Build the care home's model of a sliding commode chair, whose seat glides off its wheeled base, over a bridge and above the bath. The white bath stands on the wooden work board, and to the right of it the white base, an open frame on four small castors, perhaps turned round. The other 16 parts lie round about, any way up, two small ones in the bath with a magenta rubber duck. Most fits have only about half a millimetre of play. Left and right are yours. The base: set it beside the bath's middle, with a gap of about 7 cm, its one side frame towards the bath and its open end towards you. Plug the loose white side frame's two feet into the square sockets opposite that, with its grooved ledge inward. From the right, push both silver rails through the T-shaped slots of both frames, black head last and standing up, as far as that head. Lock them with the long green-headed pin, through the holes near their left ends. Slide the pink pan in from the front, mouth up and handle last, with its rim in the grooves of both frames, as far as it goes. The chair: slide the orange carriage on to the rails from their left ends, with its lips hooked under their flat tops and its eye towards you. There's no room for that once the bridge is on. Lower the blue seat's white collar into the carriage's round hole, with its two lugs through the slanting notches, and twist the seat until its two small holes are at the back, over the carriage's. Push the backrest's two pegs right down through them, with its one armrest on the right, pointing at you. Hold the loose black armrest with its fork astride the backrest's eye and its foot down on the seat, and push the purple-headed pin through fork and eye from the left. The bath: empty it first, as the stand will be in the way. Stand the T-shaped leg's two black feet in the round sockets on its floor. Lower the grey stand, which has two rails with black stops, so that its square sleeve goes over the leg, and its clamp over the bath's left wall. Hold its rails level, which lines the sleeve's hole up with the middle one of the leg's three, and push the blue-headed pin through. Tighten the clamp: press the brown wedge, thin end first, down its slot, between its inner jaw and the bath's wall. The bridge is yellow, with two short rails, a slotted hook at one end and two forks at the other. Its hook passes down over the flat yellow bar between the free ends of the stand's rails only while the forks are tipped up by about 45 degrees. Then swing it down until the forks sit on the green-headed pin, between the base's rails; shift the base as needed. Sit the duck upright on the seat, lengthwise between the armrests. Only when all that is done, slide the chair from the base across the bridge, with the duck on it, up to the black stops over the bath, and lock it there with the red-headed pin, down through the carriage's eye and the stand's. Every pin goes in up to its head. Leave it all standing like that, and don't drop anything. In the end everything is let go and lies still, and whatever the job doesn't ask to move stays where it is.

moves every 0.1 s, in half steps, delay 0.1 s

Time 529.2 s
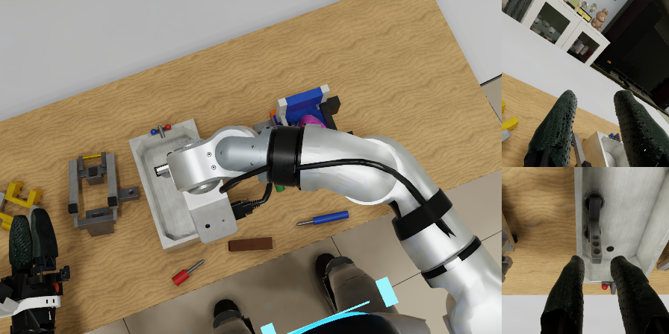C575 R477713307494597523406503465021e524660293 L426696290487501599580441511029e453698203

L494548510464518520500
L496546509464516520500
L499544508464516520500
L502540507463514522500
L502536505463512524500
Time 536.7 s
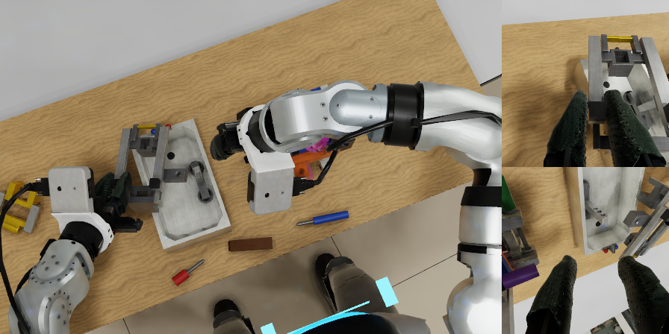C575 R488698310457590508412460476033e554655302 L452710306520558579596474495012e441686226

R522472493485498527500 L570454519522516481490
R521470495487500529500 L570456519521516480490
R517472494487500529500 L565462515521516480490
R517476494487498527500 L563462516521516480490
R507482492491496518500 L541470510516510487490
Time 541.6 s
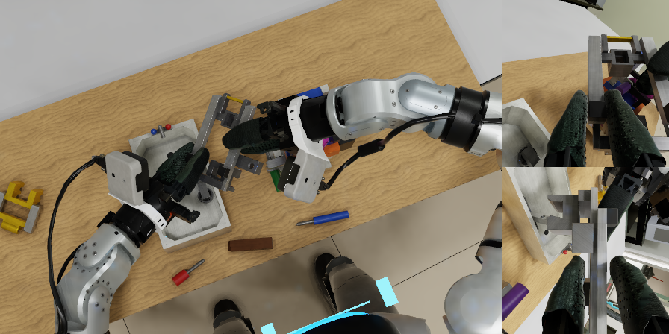C575 R488692310418557493443418494016e570663300 L478698312557517580576453456012e447700231

R498498499500500500490
R499498497500498500490
R499498497500498500490
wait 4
L500500500500500500523
L500502500498500499523
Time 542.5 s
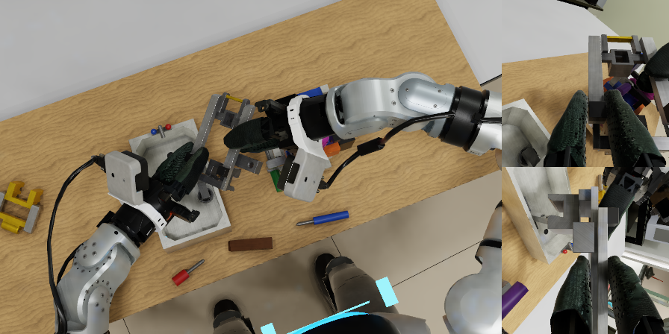C575 R488692310418557493443418494012e570663300 L478698312557517581576453456014e447699231

L500502500498498499517
R498496499 L498508499
R498496499 L498510499
R497496501 L498512499
R498496499 L498512499
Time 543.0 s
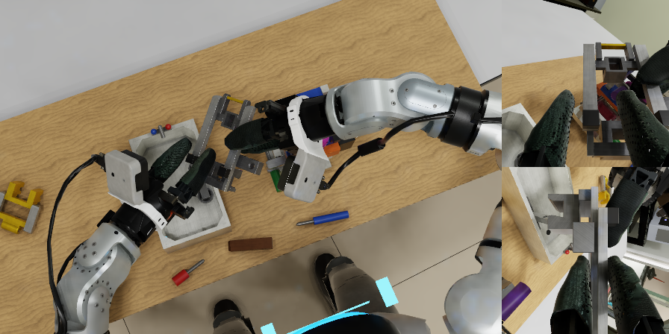C575 R488692310419558492443418494012e570663300 L479696312557515581576453455033e447699231

L498512499
R498496499 L498512499
L488510487
R498496499 L478508474
L475500465
L473494464
R496500505514508497490 L483492466502510505500
R492502510527516491490 L492492467505518510500
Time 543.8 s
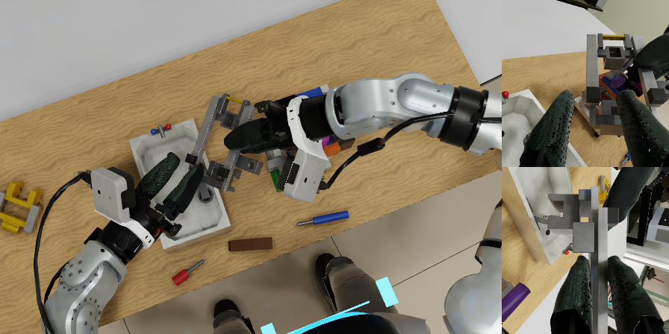C575 R488692310419558493443418494012e570663301 L475697306557516580576452455033e445697225

R487508516537520487490 L498496473502526516500
R489514522536520486490 L495502481500526517500
R492514520526514489490 L496508488498520512500
R495512519528516487490 L496514494492522514500
R495510519536518486490 L494508498491528518500
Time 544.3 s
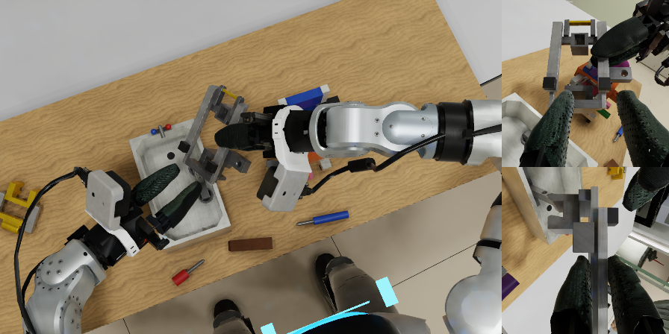C575 R485693313423563514436425485012e567662301 L476693301571518568569462439033e443692226

R497506514528514489490 L493510506489526517500
R502502511515508495490 L492520510484520513500
R505500510507504498490 L492522514483516511500
R502500505 L492522510486508508500
R502500505 L490522505490500505500
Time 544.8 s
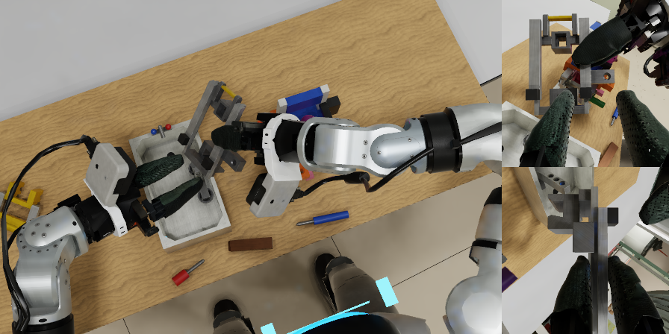C575 R484694314428564526431430480012e565661302 L477691303580528553560467427033e442687235

R502500505 L491518501493498502500
R502500505 L493510502495498502500
R502500507 L493510502496496500500
R502500505 L495508502
L495506502
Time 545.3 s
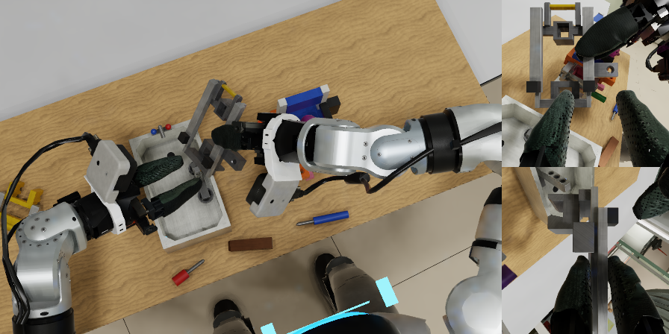C575 R484694314428564528431431480012e565661302 L476693303580530551559466427033e442686236

L495504502
L495504502
L495504502
L495504502
L495504502
L495504502
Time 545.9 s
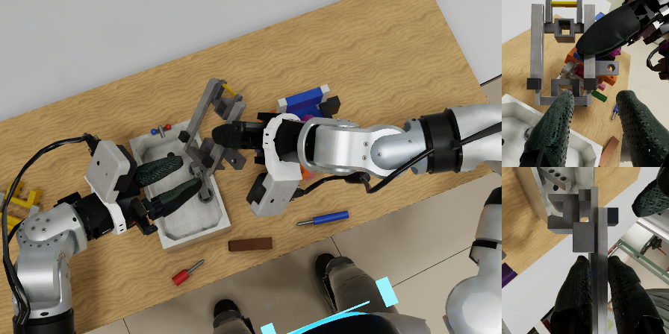C575 R485694315428564528431431479012e565661302 L476693303580531551560465427033e442686236

L495504502
L495502502
L497502501
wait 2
L507506505
L515510510
L523512513
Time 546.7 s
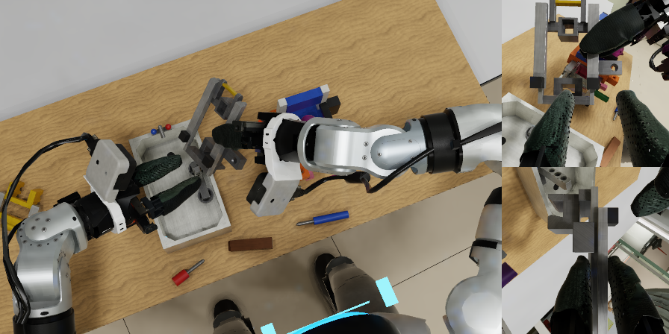C575 R485694315428564528431431479012e565661302 L476694304580531552561465428033e442687237

L525514512
L522512511
L520508510
L519506507
L519506507
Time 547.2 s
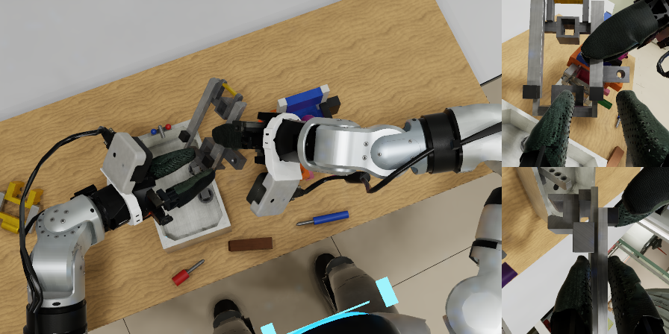C575 R485694315428564528431431479012e565661302 L480696307579531553561465429033e443689239

L515504506
L513504505
L511504504
L511504504
L511504504
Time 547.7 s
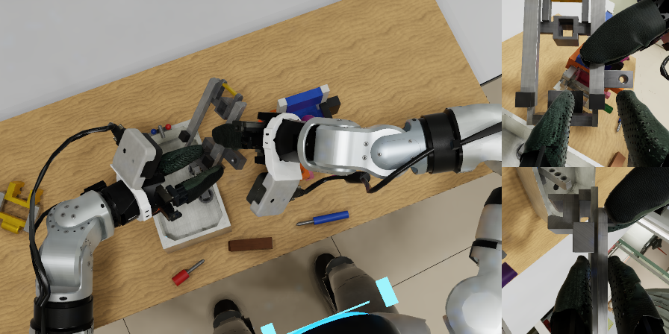C575 R485694315428564528431431479012e565661302 L483697308579531553561465429033e444690241

L509502504
L508500501
L504500500
L504500500
L504500500
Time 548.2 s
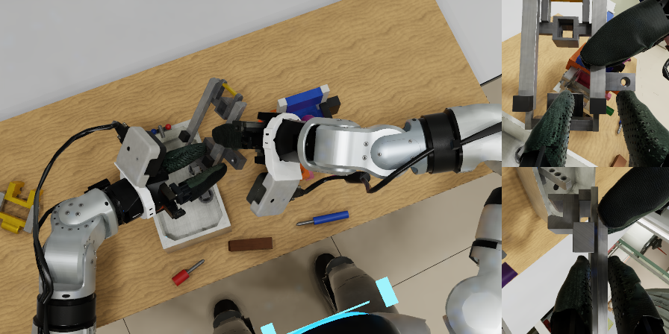C575 R485694315428564528431431479012e565661302 L484698309579531553561465429033e444690241

L504500500
L504500500
L504500500
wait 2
L501500498503500499467
L501500498503500499467
L500500500501500498481
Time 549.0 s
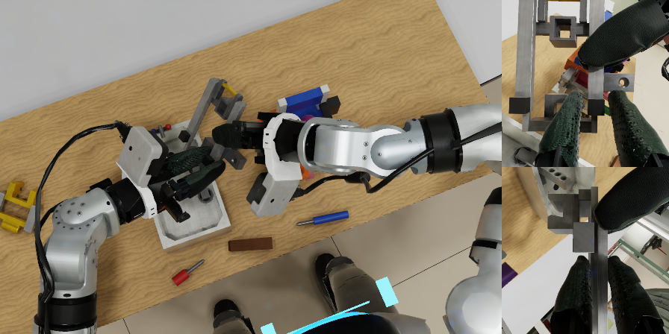C575 R485694315428564528431431479012e565661302 L484698309580531552561465429016e444690242

L500498500500500500489
L500498500500500500489
L500498500501500498489
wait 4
R500500500500500500515
R500500500500500500516
R500500500500500500512
hold
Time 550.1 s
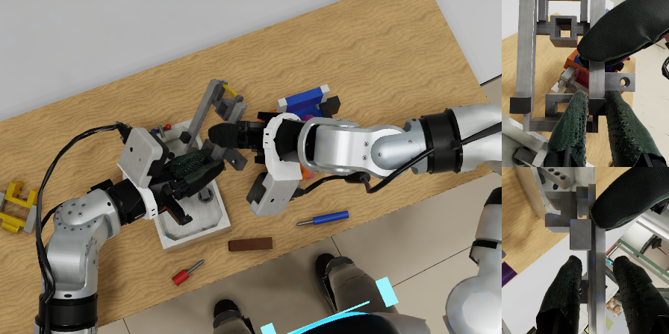C575 R485694315428563528431431479025e565661302 L484698308580531552560464429012e444691241

hold
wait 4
R511492494
R523482490
R532474484
R530474479
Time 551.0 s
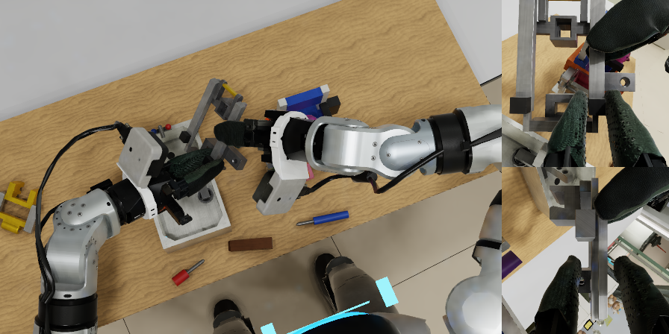C575 R487692315428563530431431479026e567660301 L484698309580530552560465429012e444691241

R517484483 L492496505495492507490
R505494487 L483492511491482512490
R500500494 L480494514485474518490
L481494510481472521490
L474496507477476525490
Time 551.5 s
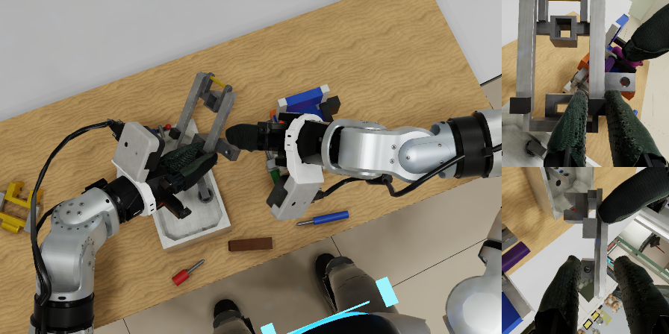C575 R490689313428563529431431478026e571658300 L481697311571538559570465438012e444688242

L469498503474480528490
L460506497474494533490
L454520491472506534490
L454528486476518534490
L453530484481524533490
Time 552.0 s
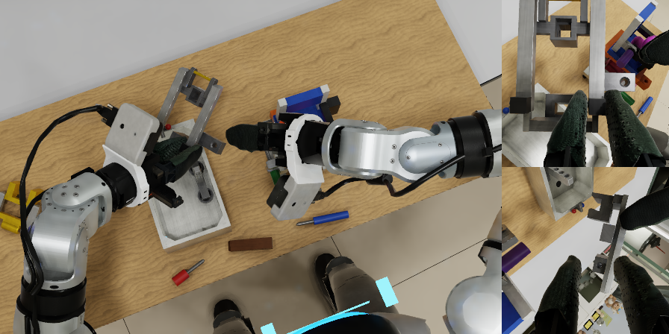C575 R490689313428563529431431479026e571658300 L476694311559560554579473445012e443678247

L460530482488530530490
L462526481491532529490
L467524481495534528490
L469520481498534527490
L470520482500534528490
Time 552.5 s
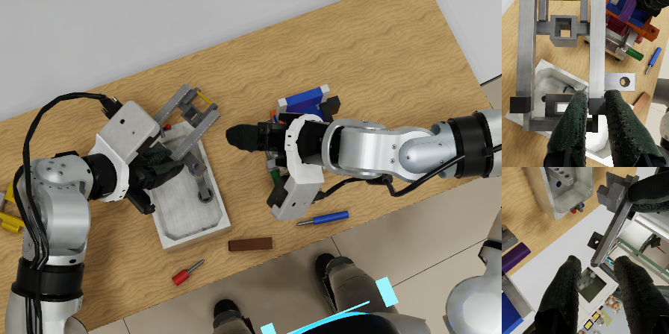C575 R490689313428563529431431479026e571658300 L470697307558574535566484427012e443670249

L470516482501534526490
L472516483502534527490
L475516482502534527490
L478516481505536526490e500480494
L478516481505534526490e499478491
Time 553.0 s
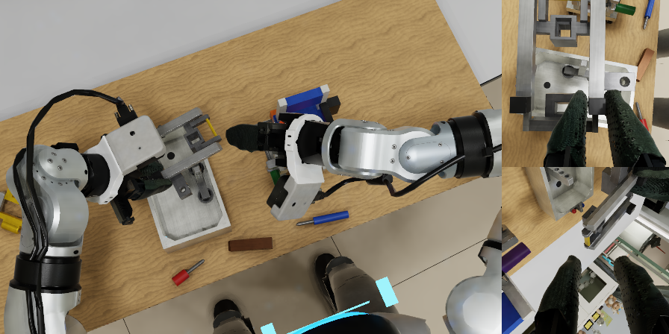C575 R490689313428563529431431479026e571658300 L466700302552583521544495410012e444668249

L482512485502520516490
L490520487499508508490
L492516493
L496518494
L496518494
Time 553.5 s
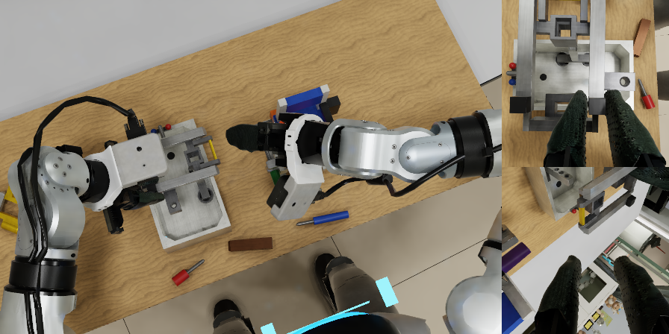C575 R490689313428563529431431479026e571658300 L465703299548587515531500405012e443666247

L497518492e496490488
L497518492e498488489
L497518492
L497512497
L495504502
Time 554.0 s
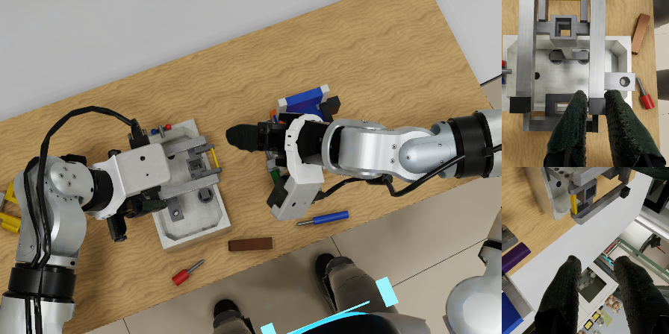C575 R490689313428563529431431479026e571658300 L465706297548587515531500405012e443665245

L493504502
L492502503
L495502502
L493502502
L495502502
L492502503
L493502502
L493502502
L493502502
L493502502
L493502502
L494506504501494503490
L495512507504494501490
L495514507504494501490
L494512504
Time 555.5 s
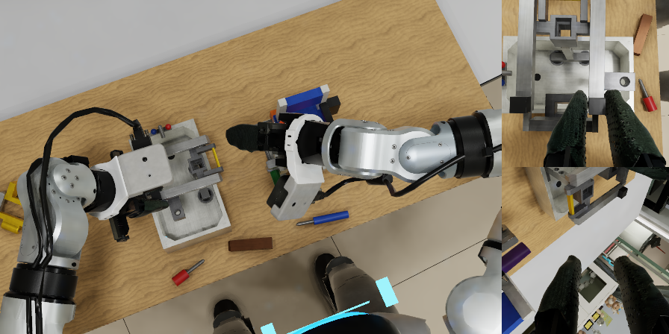C575 R490689313428563529431431479026e571658300 L465707297547586516531501405012e443666245

L494508504
L493510502
L493508502
L493504502
L493502502
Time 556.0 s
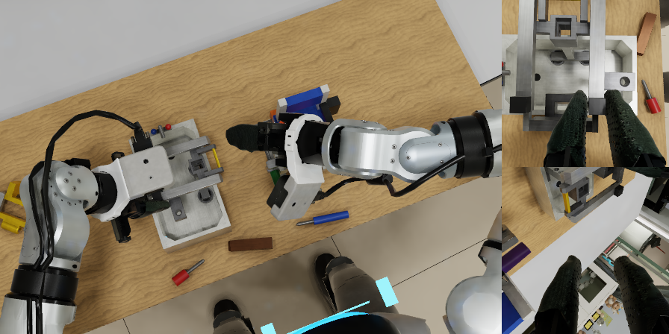C575 R490689313428563529431431479026e571658300 L466708298547586517532502405012e442666245

L493504502
L493504502
L493502502
L493502502
L493504502
L493502502
L493502502
L493504502
L492502503
L493502502
L490502503
L490502503
L489502502
L486504503
L488504504
L489504502
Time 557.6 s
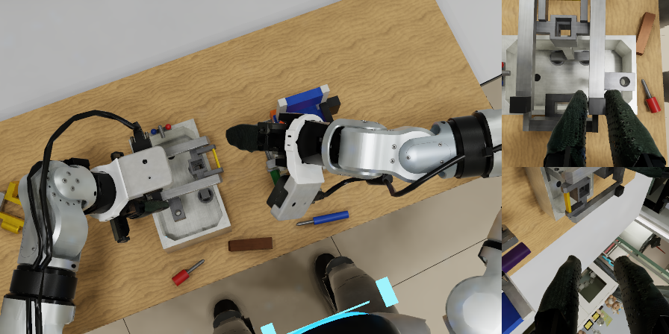C575 R490689313428563529431431479026e571658300 L465708298548586517531502405012e442666244

L490504503
L490504503
L490504503
L490504503
L490504503
L490504503
L493504502
L496504500
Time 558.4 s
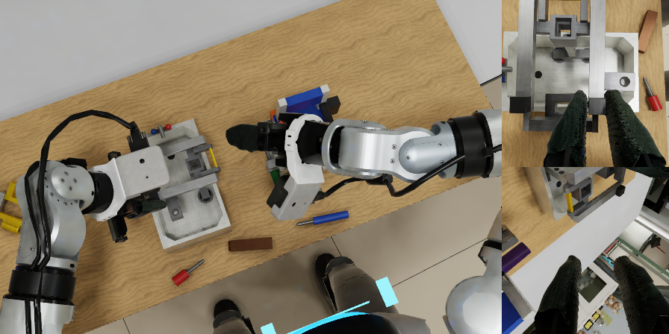C575 R490689313428563529431431479026e571658300 L464708298547586518532502405012e442666244

hold
hold
L500502500
L503502499
L504502500
L505500498
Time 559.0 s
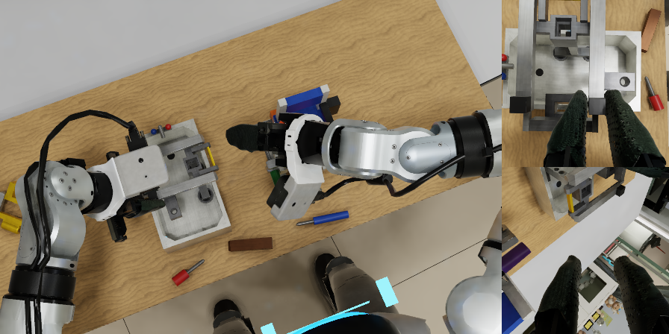C575 R490689313428563529431431479026e571658300 L464709298547587518533502406012e442666244

L503500499
hold
hold
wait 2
L505498498
L505498498
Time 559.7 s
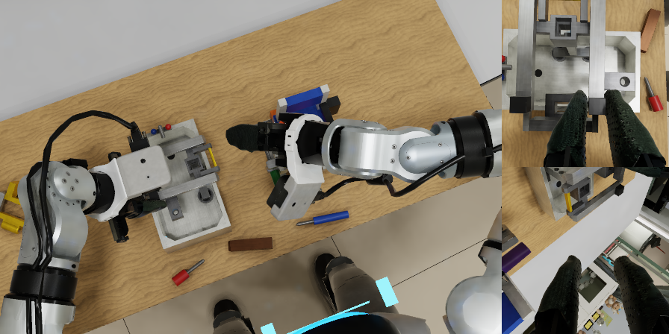C575 R490689313428563529431431479026e571658300 L464709298546587518533502406012e442666244

L505498498
hold
hold
hold
hold
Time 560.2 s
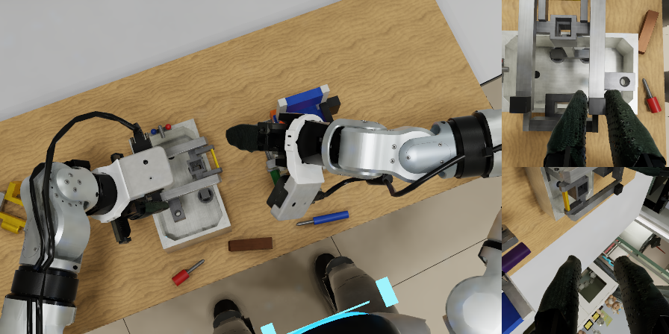C575 R490689313428563529431431479026e571658300 L465709297547587518533501406012e442666244

L500498500
L500500500
L500504500
L499506502
L500508500
L500510500
L503510499
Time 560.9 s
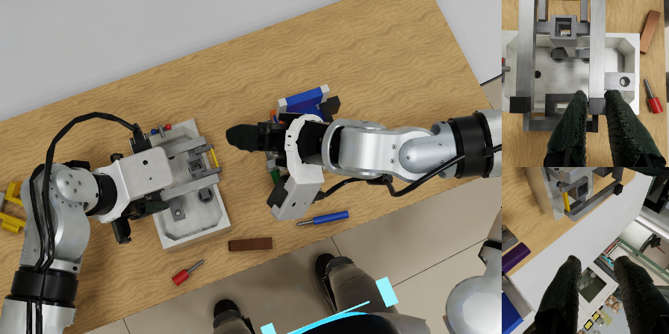C575 R490689313428563529431431479026e571658300 L465709298546587519533502406012e442666244

L501506498
L503504499
L501504498
L501504498
L501504498
L501504498
L501504498
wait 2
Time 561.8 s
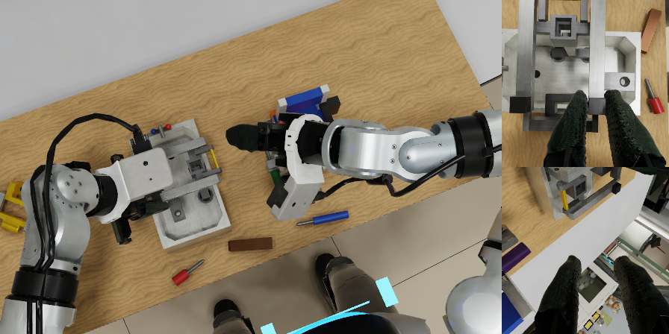C575 R490689313428563529431431479026e571658300 L465710298547587518533502406012e442667244

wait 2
L500508500
L499516502
L499512502
L499512504
L497512503
L495514502
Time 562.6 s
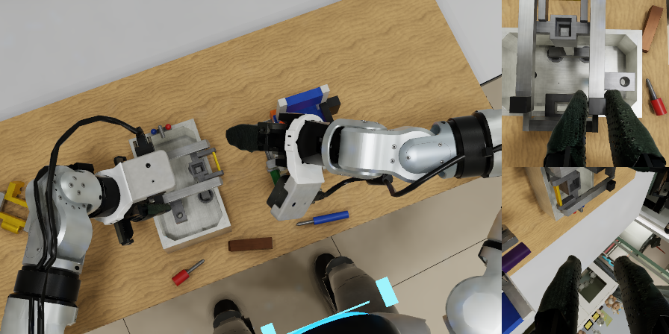C575 R490689313428563529431431479026e571658300 L465713298547587518533502406012e442668244

L497512501
L499510502
L499510502
L499508504
L499504504
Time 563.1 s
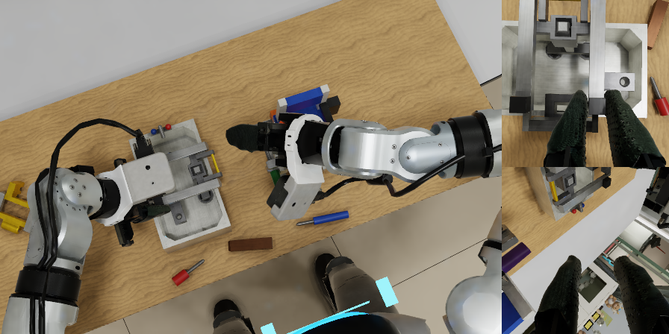C575 R490689313428563529431431479026e571658299 L465715298547587518533501406012e442669244

hold
hold
hold
R513506488500498500507
R526514478502498501507
R529518470508484501500
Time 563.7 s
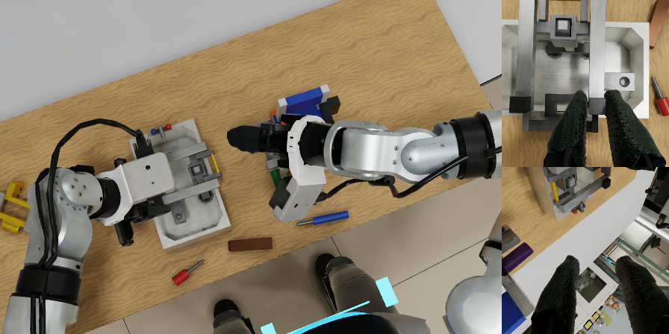C575 R492690312428564529431431479031e572658299 L465716298547587518533501406012e442669245

R524518473517470500500
R523520475522462498500
R522524472523460496500
R524526473521460495500
R525528473520458493500
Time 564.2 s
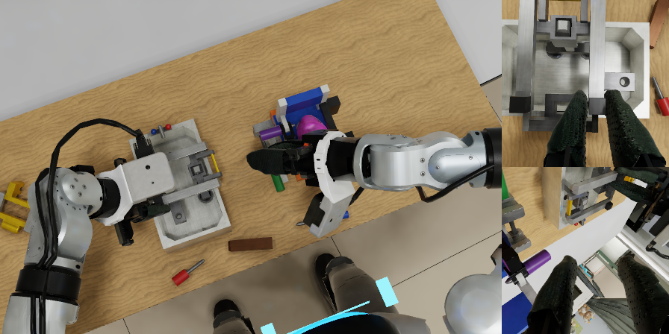C575 R497693306423560520438435455033e580657294 L465716298547587518533501406012e442669245

R528530477519460490500
R530532477519460490500
R532534478518462488500
R536536480518462488500
R538538480517462485500
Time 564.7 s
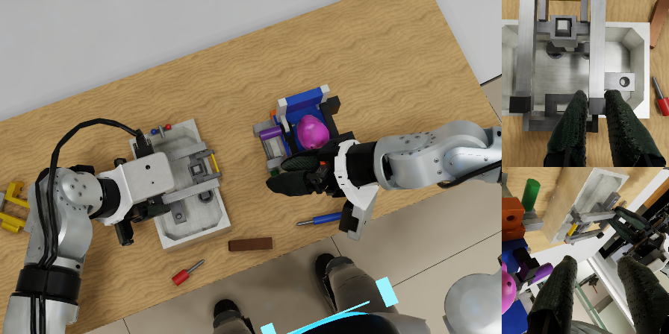C575 R503697301422562506453448429033e583656291 L465716298547587518533502406012e442669245

R537538482517462483500
R536540484516464481500
R538540485514466480500
R539538487515466478500
R539536489516466476500
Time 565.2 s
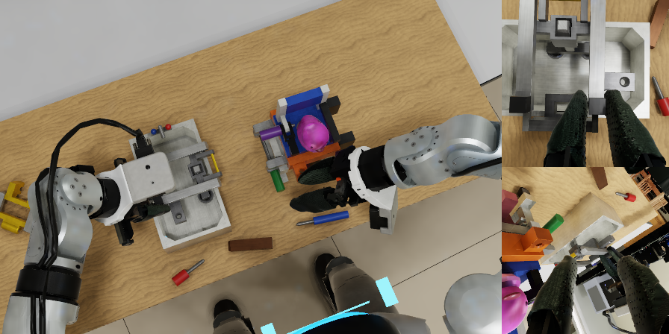C575 R510704297429570493471463412033e584656291 L465716298547587518533502406012e442669245

R538536491516466474500
R536538490515468473500
R535538492515470472500
R536536495515470472500
R536536497514470469500
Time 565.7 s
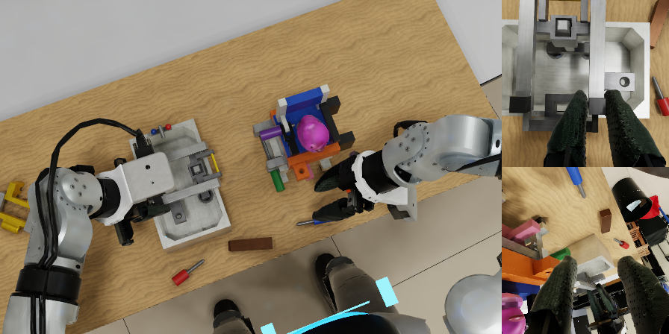C575 R517710295446583487490479403033e582656292 L465716298547587518533502406012e442669245

R536536497515472467500
R535536499514476465500
R534534500515478463500
R533534502515480461500
R535532505517482462500
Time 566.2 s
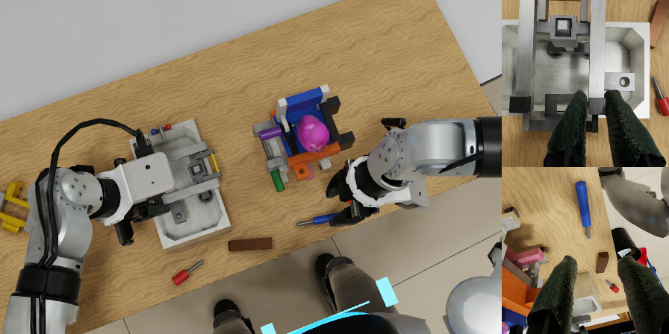C575 R523716295469594488508490401033e575656297 L465716298547587518533502406012e442669245

R531530508517484462500
R527526508516488463500
R521518506511494472500
R520516504505498481500
R517516505503500486500
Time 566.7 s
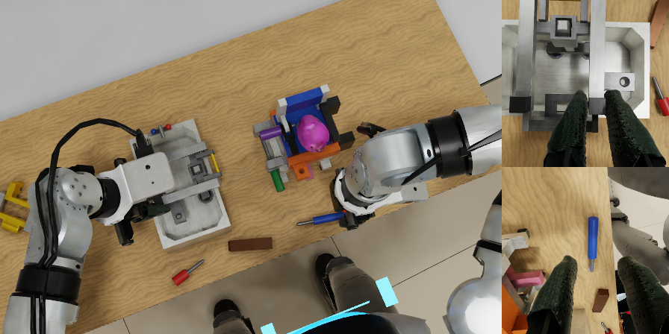C575 R527721296493600498519500402033e565656301 L465716298547587518533502406012e442669245

R516518504502500488500
R516520504502500488500
R514518503502500490500
R511512500500500494500e491494501
R509508499e496492499
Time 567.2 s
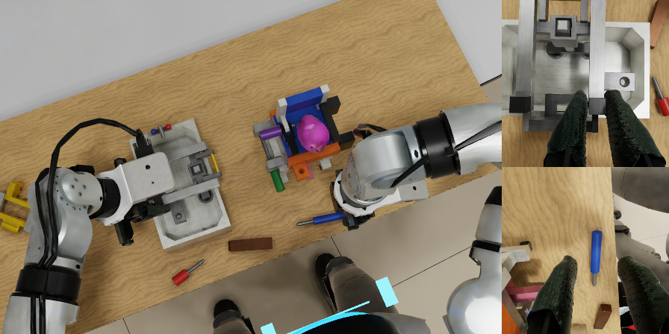C575 R529724297499600501521501402033e563656302 L465716298547587518533502406012e442669245

R505506498
R507506494
R506504496
R506504496
R505504498
R505504498
R505504498
R505504498
R505504498
R505504498
R505504498
R505504498
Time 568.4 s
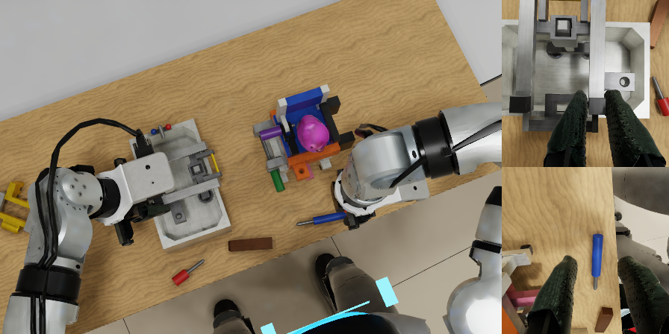C575 R529724297500600501520501402033e563656302 L465716298547587518533502406012e442669245

R503502499
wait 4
R503510499
R503520499
R501526496499498497500
R500528500
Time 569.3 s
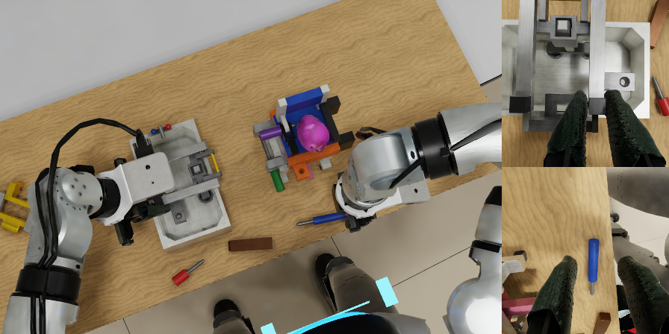C575 R530726296501600500520500402033e562657302 L465716298547587518533502406012e442669245

R501526503
R500522504
R499520504
R499518504
R499514502
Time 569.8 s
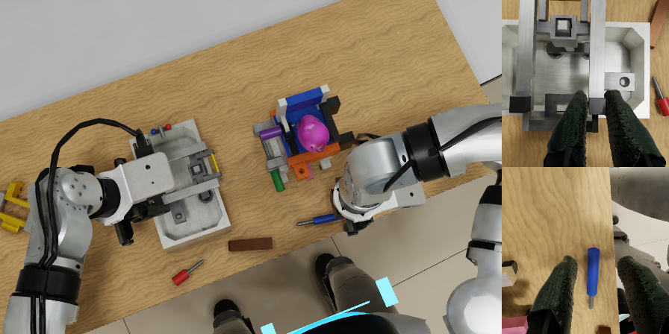C575 R530731296502600499521499402033e561660303 L465716298547587518533502406012e442669245

R499512502
R499512502
R501514503
R501514503
R499510502
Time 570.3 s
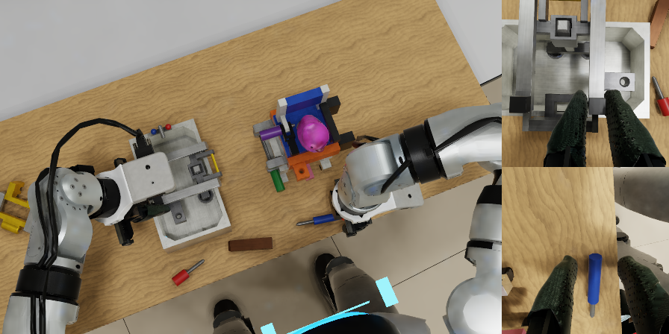C575 R530734296501600500521499402033e561662303 L465716298547587518533502406012e442669245

R499504502
hold
hold
R500502500500500500468
R500502500500500500468
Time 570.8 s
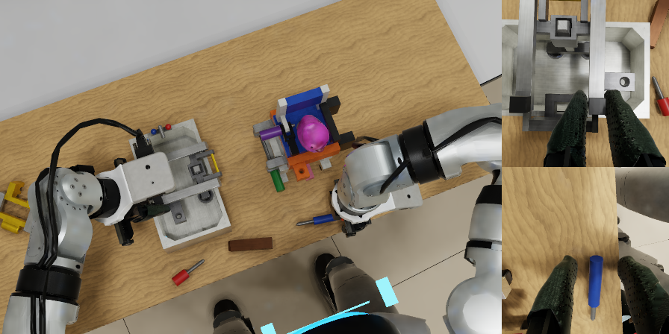C575 R530734296501600500521499402026e561662303 L465716298547587518533502406012e442669245

R500502500500500500482
R500502500500500500491
R500502500500500500491
R500502500500500500491
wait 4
R490492487499502504491
R479482477495504507491
R469478469488512519491
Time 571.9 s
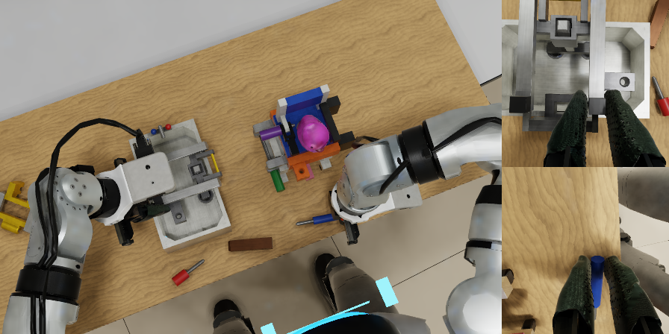C575 R529734296501600501520500402010e561662303 L465716298547587518533502406012e442669245

R464476467483518528491
R460476471481522533491
R456476470480524535491
R451476470481528533491
R449476471479530531491
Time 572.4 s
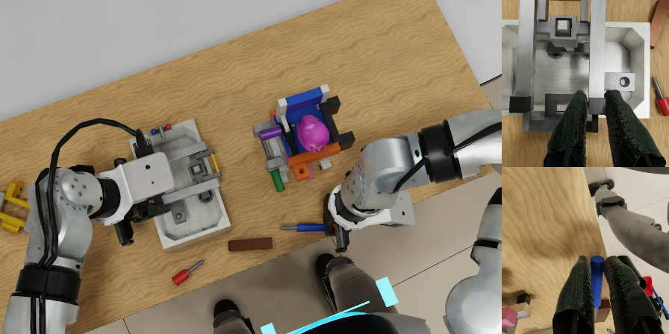C575 R522731290481598490505491401010e566663302 L465716298547587518533502406012e442669245

R446474473481532527491
R447474477482536525491
R446474479481538522492
R445474483479538520492
R444474485478540517491
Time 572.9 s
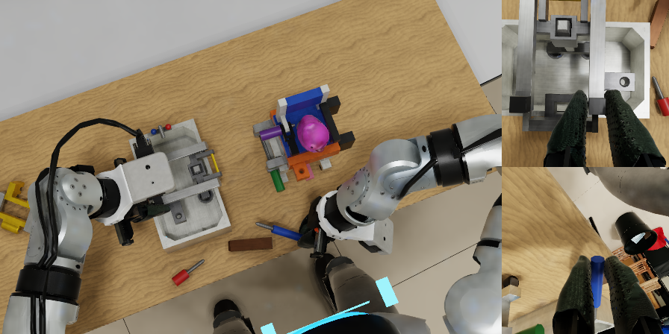C575 R512728286461591486481478404010e569666301 L465716298547587518533502406012e442669245

R445474487477540515492
R446474494479542511492
R446474496477542508491
R448476501477544504491
R450478502476544501492
